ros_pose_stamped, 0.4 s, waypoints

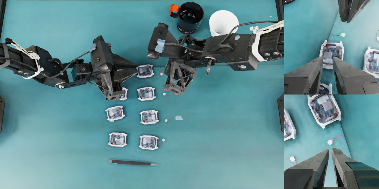R 127 -75 36, 14 40 -90, 95 -32 0, 0. L 135 18 35, 25 -86 -43, -96 -28 0, 11. Camera -161 -9 783, 28 1 -96, 0 -100 -1
right_pose: {position: {x: 0.1275, y: -0.0746, z: 0.0356}, orientation: {x: -0.791, y: -0.571, z: -0.178, w: 0.126}}
right_gripper: {position: 0.0000}
left_pose: {position: {x: 0.1346, y: 0.0180, z: 0.0349}, orientation: {x: 0.677, y: -0.509, z: 0.426, w: 0.318}}
left_gripper: {position: 0.0113}

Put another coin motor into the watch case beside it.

right_pose: {position: {x: 0.1277, y: -0.0721, z: 0.0383}, orientation: {x: -0.790, y: -0.572, z: -0.180, w: 0.129}}
left_pose: {position: {x: 0.1331, y: 0.0183, z: 0.0378}, orientation: {x: 0.675, y: -0.509, z: 0.429, w: 0.318}}
left_gripper: {position: 0.0104}
